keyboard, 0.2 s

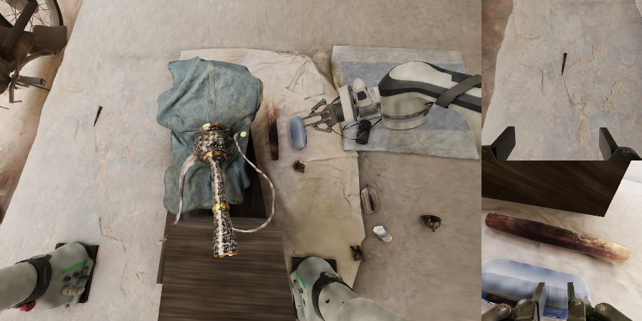R 261 622 293, -80 59 -3, -19 -21 96, 26. L -718 294 89, 3 88 47, 100 -1 -4, 88. Camera 685, -2 98 20, 100 2 0

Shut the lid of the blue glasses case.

-
